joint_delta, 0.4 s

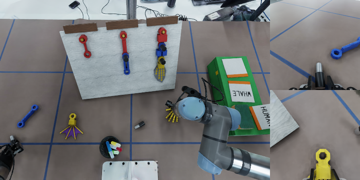R joints 22 -73 107 -85 92 105, 368 -247 24, 19 -12 -97, -52 -85 0, 39. L joints 16 -63 -119 -95 -49 -149, 207 568 19, 60 35 -72, 51 -86 0, 35. Camera 199 -14 797, 34 -2 -94, -1 -100 2

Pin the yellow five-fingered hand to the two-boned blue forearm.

R502501498504505499475 L496499503494500506470
